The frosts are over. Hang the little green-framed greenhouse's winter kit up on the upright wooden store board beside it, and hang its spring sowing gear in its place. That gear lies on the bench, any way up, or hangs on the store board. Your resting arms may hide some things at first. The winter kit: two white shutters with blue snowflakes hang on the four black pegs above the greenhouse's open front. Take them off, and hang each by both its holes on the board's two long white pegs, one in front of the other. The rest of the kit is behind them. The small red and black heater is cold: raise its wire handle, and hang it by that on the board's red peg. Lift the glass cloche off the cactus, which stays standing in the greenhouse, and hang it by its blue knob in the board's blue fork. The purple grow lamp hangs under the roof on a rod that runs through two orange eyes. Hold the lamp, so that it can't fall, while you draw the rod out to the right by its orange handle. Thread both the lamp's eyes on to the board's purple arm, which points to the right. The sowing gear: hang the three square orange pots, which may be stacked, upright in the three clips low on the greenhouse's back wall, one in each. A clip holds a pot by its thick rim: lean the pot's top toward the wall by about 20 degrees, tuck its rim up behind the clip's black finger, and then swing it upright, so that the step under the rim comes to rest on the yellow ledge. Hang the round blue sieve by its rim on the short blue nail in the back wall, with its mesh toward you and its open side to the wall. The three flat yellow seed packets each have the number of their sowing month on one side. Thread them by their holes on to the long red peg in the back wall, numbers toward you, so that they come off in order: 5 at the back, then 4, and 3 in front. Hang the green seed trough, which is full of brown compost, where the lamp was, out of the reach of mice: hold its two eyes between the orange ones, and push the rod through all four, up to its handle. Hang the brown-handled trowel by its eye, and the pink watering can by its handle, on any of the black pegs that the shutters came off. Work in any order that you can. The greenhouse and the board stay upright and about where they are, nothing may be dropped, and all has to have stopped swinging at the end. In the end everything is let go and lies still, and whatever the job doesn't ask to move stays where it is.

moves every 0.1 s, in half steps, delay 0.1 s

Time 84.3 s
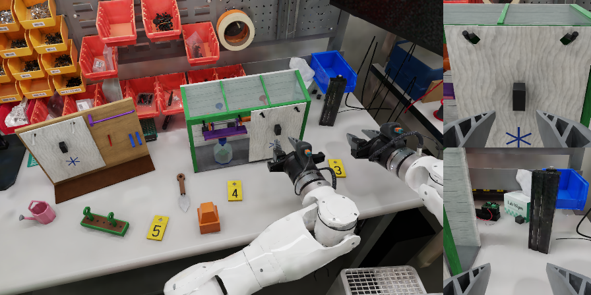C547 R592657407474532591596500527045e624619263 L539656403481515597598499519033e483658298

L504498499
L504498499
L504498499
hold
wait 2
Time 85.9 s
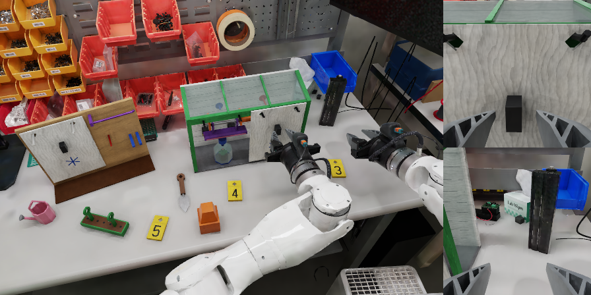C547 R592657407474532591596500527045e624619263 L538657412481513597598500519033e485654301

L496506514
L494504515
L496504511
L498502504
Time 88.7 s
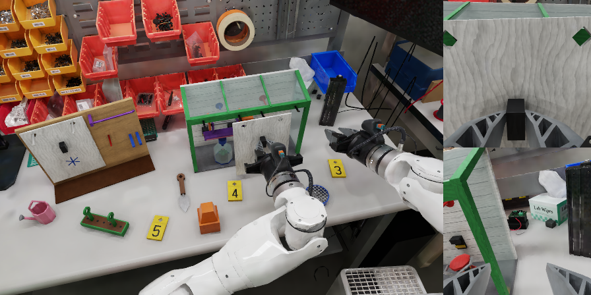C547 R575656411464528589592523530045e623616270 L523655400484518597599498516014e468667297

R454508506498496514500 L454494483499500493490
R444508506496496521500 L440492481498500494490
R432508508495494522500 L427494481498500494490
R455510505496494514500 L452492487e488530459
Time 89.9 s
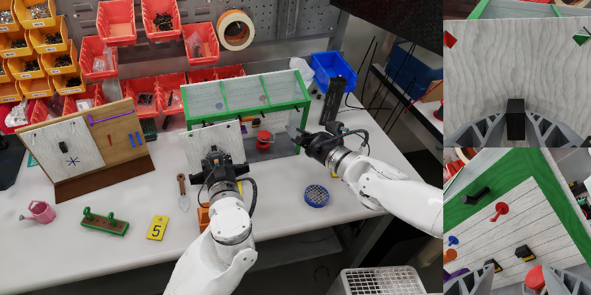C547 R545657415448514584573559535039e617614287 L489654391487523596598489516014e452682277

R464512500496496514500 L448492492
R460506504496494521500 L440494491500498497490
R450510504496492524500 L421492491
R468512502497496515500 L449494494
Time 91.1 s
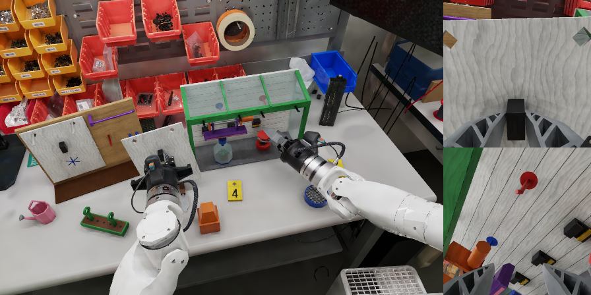C547 R527659415437495578539584536039e610621299 L454652388482525595597488522014e431681267

R490504497497496515487 L448496498501496502490
R489498496498494520487 L438496498502496503490e448482482
R489498496497494522493 L419494498501492504490e440476479
R492502496497496515500 L449494497
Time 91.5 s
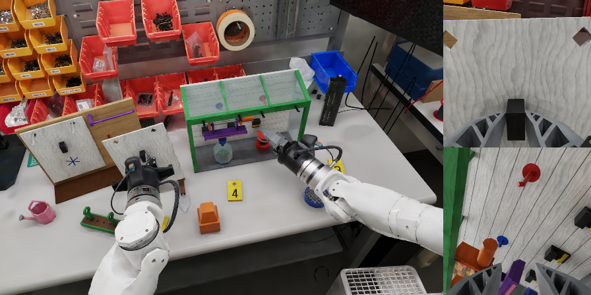C547 R525659414436488576526589536027e608624301 L442652387479524595596489525014e423679264

R492498496497496515500 L448496498502494503490
R493490495496494521500 L438498498502494503490
R492490496496492524500 L420498499502492506490
R496496498497496515500 L446498499501494504490
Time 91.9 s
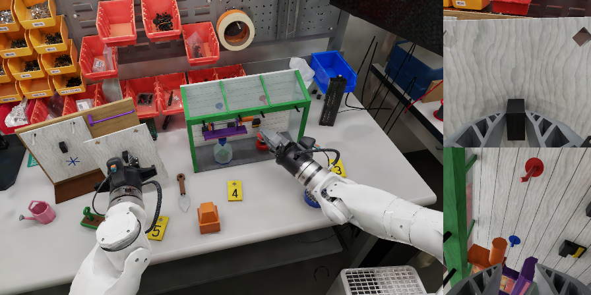C547 R523657413435481573512593535027e607627303 L431652387475523594596491528014e416676260

R496494498497496515500 L446502499501494504490e468482479
R493486495496494521500 L435502498502494506490e462476474
R492484496495494522500 L418502496502492506490
R493492498497496515500e498524497 L446500496501494504490
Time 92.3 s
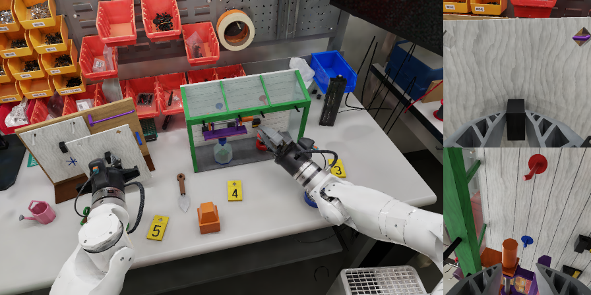C547 R523654413435474572499595533027e605629303 L419652387471521593595494531014e410672255

Re501522492 L445500498502494506490
R503506500 L436502500502494506490
R503506500 L421502496502490509490
L445500498502492506490
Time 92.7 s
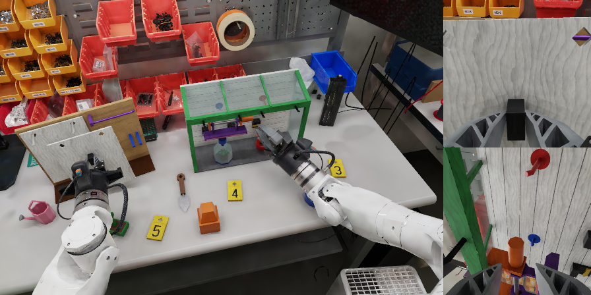C547 R522653413435472571493595532027e605632303 L407653387467518592594497534014e405669251

L455500497501494504490
L459500497502496503490
L458498498504496505490
Re504512492 L465502497501496504490
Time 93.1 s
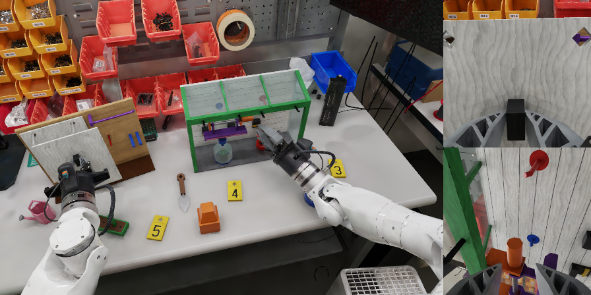C547 R522654413435472571494595532027e605633303 L399653386463516592593500537014e403667248

Re504514489 L470500498
L478498497502498503490
L480498498
L480500498500496503490
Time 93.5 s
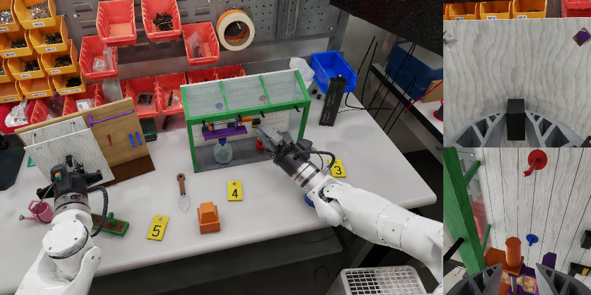C547 R522654413435472571494595531027e605634302 L394653386462515591592501538014e402666246

R500494500 L479498499
L480496500
L487496500
L492498499
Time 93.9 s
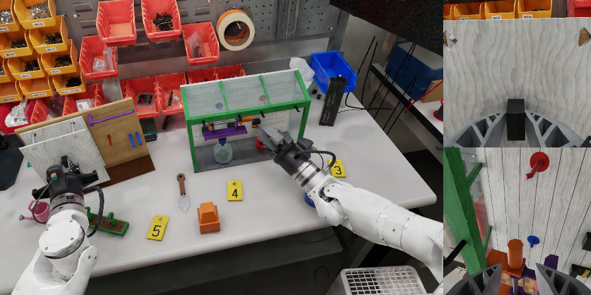C547 R522654413436472571494595532027e605634302 L391654386461515591592502539014e401665245

hold
L497498500
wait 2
L495498507
L493498511503498500490
L493498513
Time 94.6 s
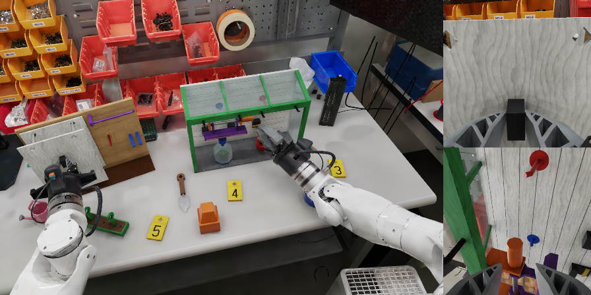C547 R522654413435472571494595532027e605634302 L390653386460514591592502540014e401665246

L494500512
L497500510
L499500508
L501500507
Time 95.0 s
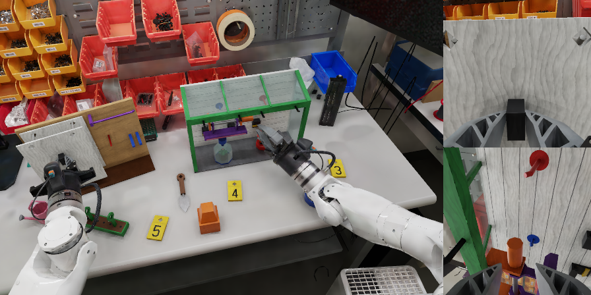C547 R522654413435472571494595532027e605634302 L389653388460514590591502541014e401665247

L499500506
L499502506
L499504506
L501502507
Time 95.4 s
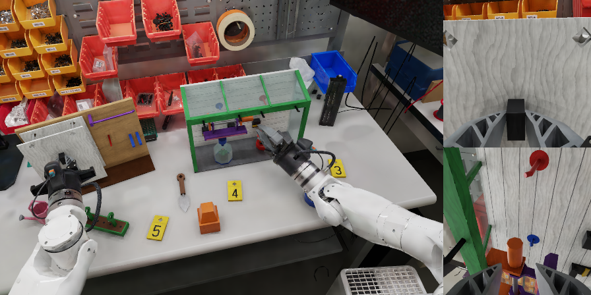C547 R522654413435472571494595532027e605634302 L388654389460514590591502541014e401665248

L499502508
L496500511
L496500514
L496498514
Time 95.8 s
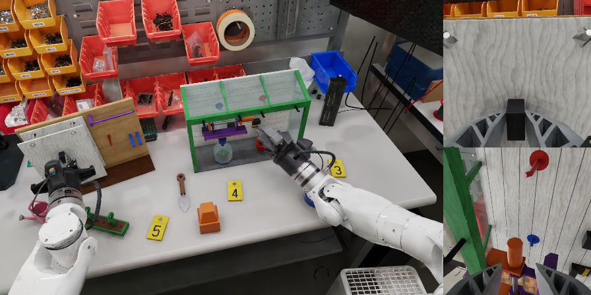C547 R522654413435472571494595532027e605634302 L387654391460514590591502541014e401665250

L497500515
L497498515
L497500515
L497500512
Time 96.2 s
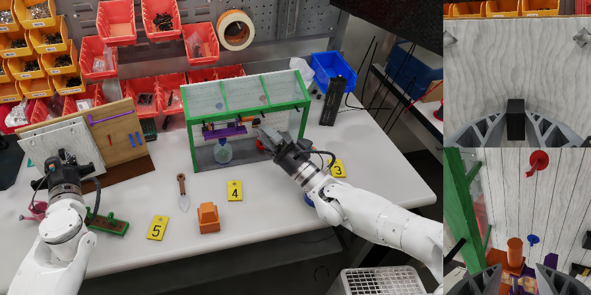C547 R522654413435472571494595532027e605634302 L386654394460514590591502541014e401665252

L499500506
hold
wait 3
L502500503
L502502503
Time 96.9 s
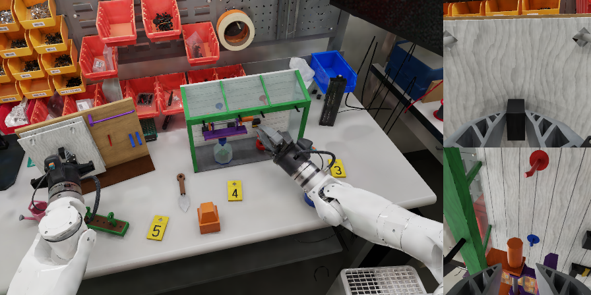C547 R522654413435472571494595532027e605634302 L386654395460514590591502541014e401665253

L501504502500500500520
L500504500500500500520
L500504500500500500517
L500504500
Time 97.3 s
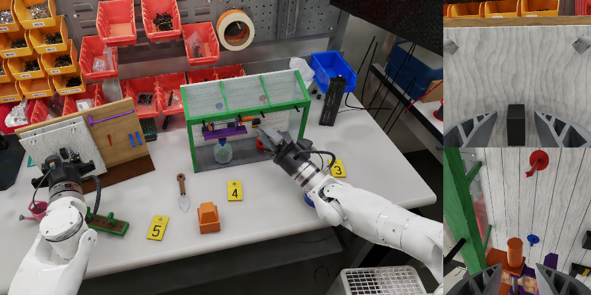C547 R522654413435472571494595532027e605634302 L386654395460513591591502540031e401665253

L500506500
L500506500
L500506500
L511500476
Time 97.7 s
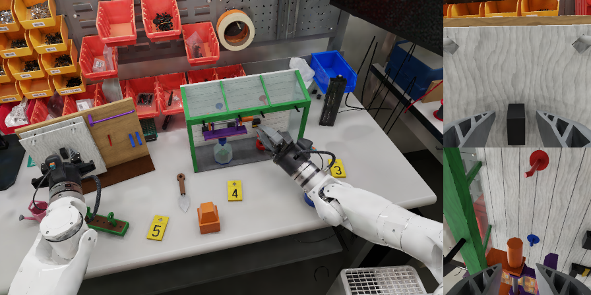C547 R522654413435472571494595532027e605634302 L386654395460513591591502540033e401665252

L521496453
L544488455
L561486467500504500500
L556492481
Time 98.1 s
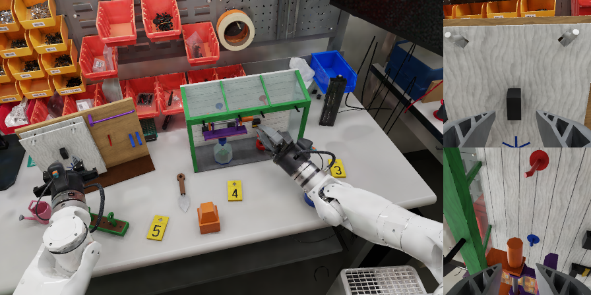C547 R522654413435472571494595532027e605634302 L392654388459514590591502541033e402666248

L559498497
L567500508502504499500
L581496515502506499500
L551496510
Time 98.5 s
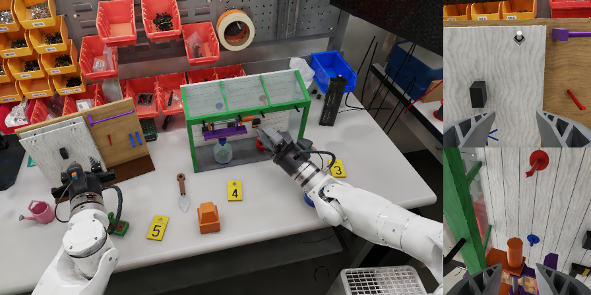C547 R522654413435472571494595532027e605634302 L404654387462514591592502538033e405669250

L554494511502504499518
L563496512502504499518
L578496515502506499511
L550496509
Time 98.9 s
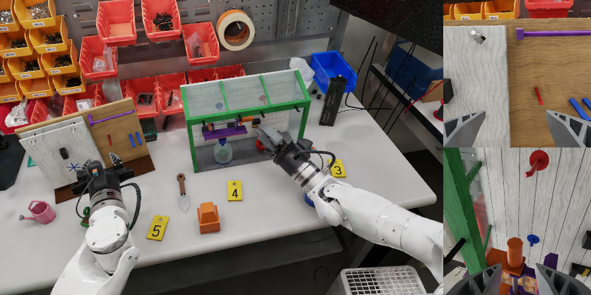C547 R522654413435472571494595532027e605634302 L416654389464514592593502536049e409672256

L550498509500504500500
L561496513500504500500
L576498516502506499500
L549500510
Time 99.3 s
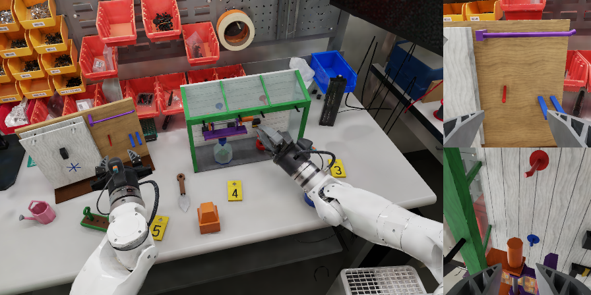C547 R522654413435472571494595532027e605634302 L427654392466514593594501534050e414675261

L550500509500504500516
L560498511500502500516
L575500515500504500509
L549500510
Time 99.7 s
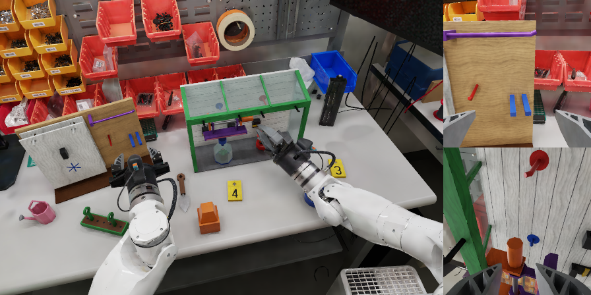C547 R522654413435472571494595532027e605634302 L439654394468514594595501532065e420677267

L549498510500504500500
L558498513
L575500515502506499500
L550500509e520500522
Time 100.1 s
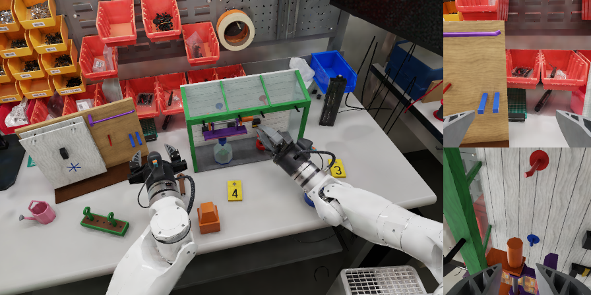C547 R522654413435472571494595532027e605634302 L450654396471514595596501529065e427679272

L547500508
L561498513500502500500
L578500515500506500500
L549498510
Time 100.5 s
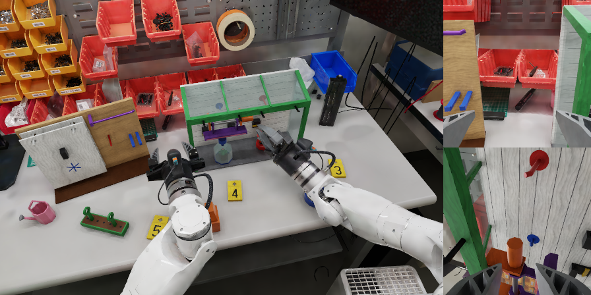C547 R522654413435472571494595532027e605634302 L462654398473514595596501527065e433679277

L546500510500504500517
L558498513500502500517
L575498515502504499510
L549498510
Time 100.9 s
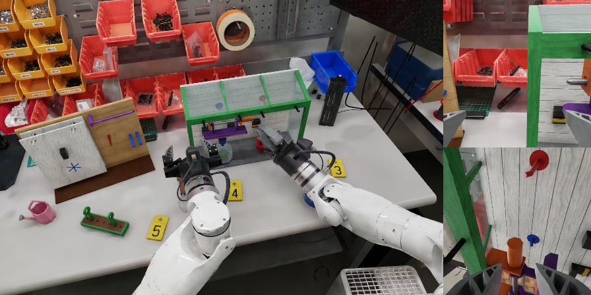C547 R522654413435472571494595532027e605634302 L474654400475514596597501525081e440679281

L546500510500502500500
L558498513500502500500e550498512
L571498513500506500500e556498512
L547502508
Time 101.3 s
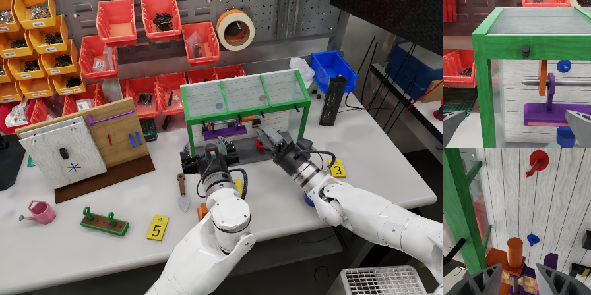C547 R522654413435472571494595532027e605634302 L485654402478513597597500522081e449678284

L537500509
L536498507
L536498507500502500500
L528498506
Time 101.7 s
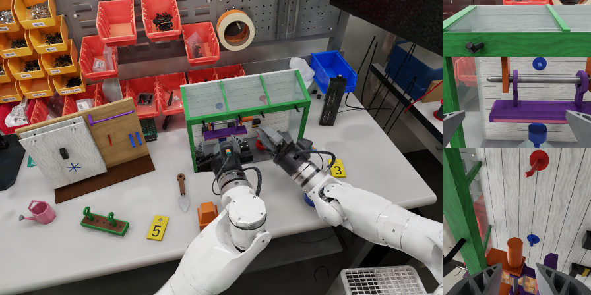C547 R522654413435472571494595532027e605634302 L493655404479514597598501521081e455677286

L522498505
L518498504502502499500
L515498503
L514498504e518500496
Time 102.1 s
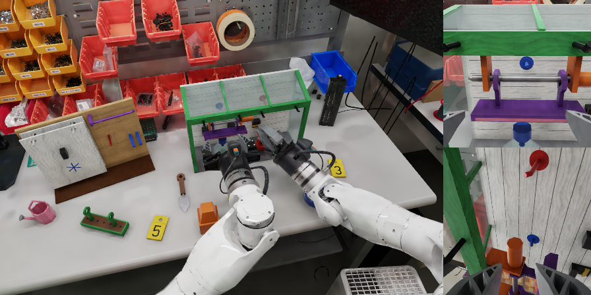C547 R522654413435472571494595532027e605634302 L498655405480514597598500520081e458677287

L515496503e520500497
L512502503
L504502502
hold
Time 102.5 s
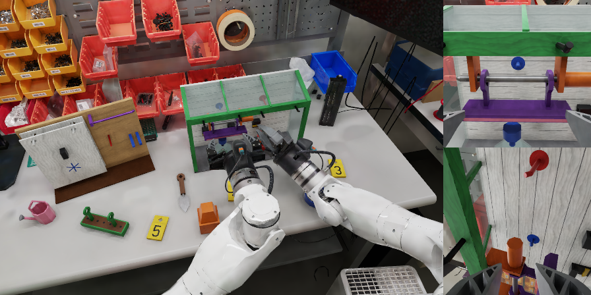C547 R522654413435472571494595532027e605634302 L501655405481514597598500519081e461676287

L498496501
L498496501
L498496501
hold
hold
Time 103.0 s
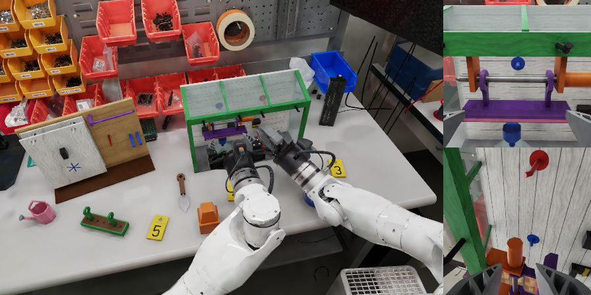C547 R522654413435472571494595532027e605634302 L501655405481514597598500520081e461676287

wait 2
R488494514 L495502519
R479486525 L492504535
R474480528 L488506537
R477482523 L492508532
R487488516 L495506522
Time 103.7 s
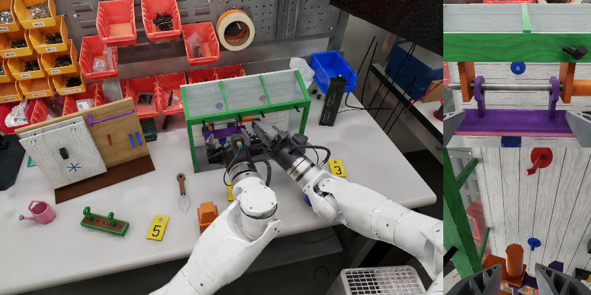C547 R518652416435472571494595531027e603634304 L500655411480513597598500520081e461674290

R490490513 L495504517
R490492513 L497504515
R487490513e492512503 L497504515
R490490513e491514502 L497504515
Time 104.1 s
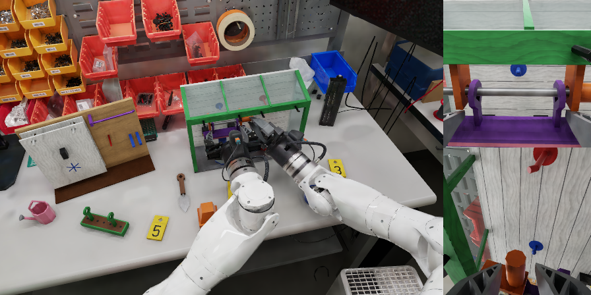C547 R516651419435472571494595532027e601635306 L499656414480513597598500520081e460673292

R491496512 L497504515
R490500510 L497504515
R492498506 L499504508
R498498504 L500502503
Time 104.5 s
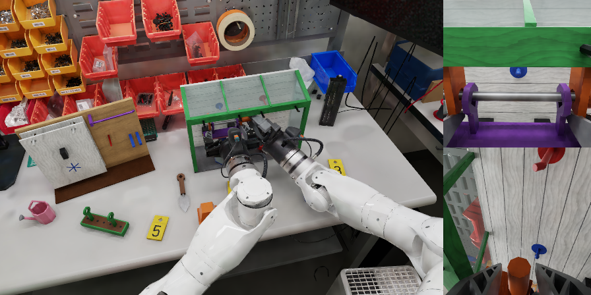C547 R514650421435472571494595532027e600636307 L498656417480513597598500520081e461672293

hold
hold
hold
R498498501502500499473 L500502500500500500460
R498498501502500499473 L500500500500500500460
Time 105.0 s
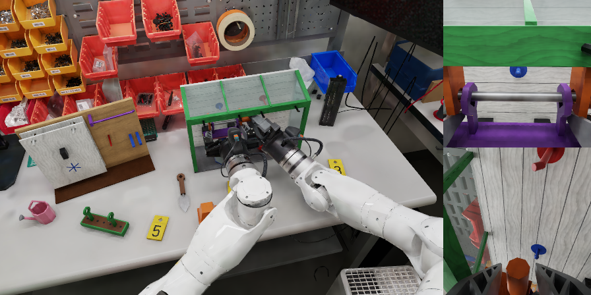C547 R514650421435472571494595532022e599636307 L498656417480513597598500520079e461672293

R498500501500500500484 L500502500500500500460
R500500500500500500484 L500502500500500500460
R500500500500500500484 L500502500500500500460
hold
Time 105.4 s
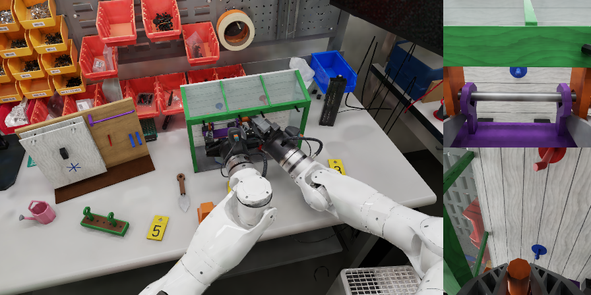C547 R514649421435472571494595532017e599636307 L498656417480513597598500520076e461672293

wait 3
R509498505 L500498500
R517496509 L500496500
R537496512
R555496515
R566498516
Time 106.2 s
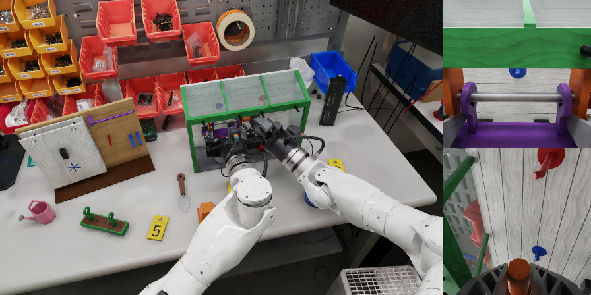C547 R517649422434472570493595531017e600636307 L498656417481513597598500520076e461672293

R564498516
R562498514
R561498513
R539498507
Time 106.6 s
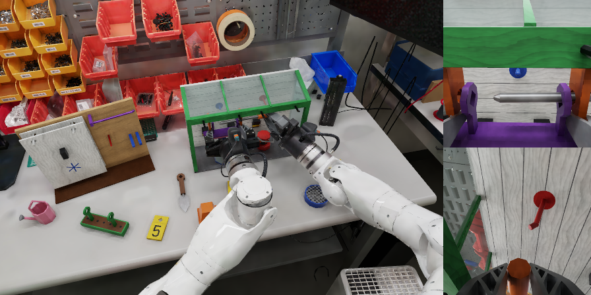C547 R528649424435472570493595531017e601635306 L498656417480513597598500520076e461672293

R533500507
R532500505
R535500506e504510492
R521500501e504510492
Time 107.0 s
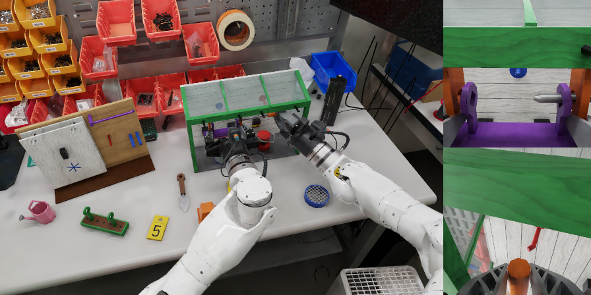C547 R535649426435472571494595532017e602635305 L498656417480513597598500520076e461672293

R521502501
R518504501
R521502501
R518502501
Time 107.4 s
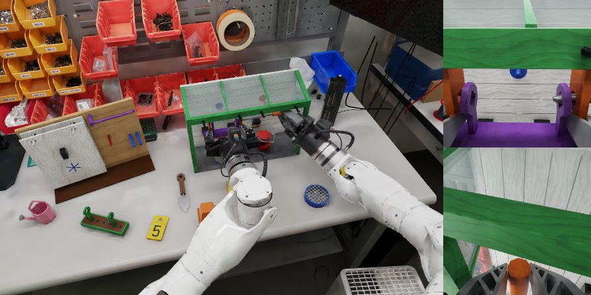C547 R538649426435472571494595532017e602636305 L498656417480513597598500520077e461672293

R518502501
R518502501
R516504500
R510502500
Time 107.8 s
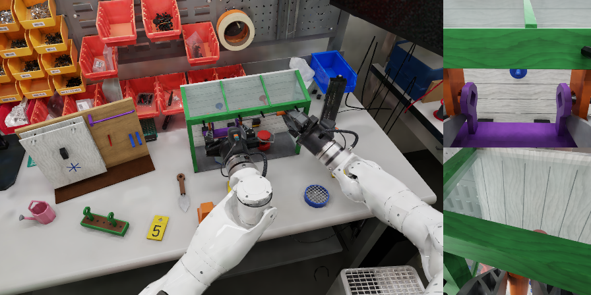C547 R541649427435472571494595532017e602636305 L498656417480513597598500520077e461672293

R504504499
hold
hold
hold
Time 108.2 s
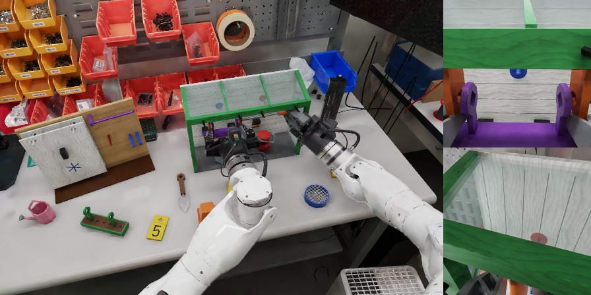C547 R542649427435472571494595532017e602636305 L498656417480513597598500520077e461672293

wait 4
L504500476497500500490
L509500457
L513504462
L514506469
L508506471
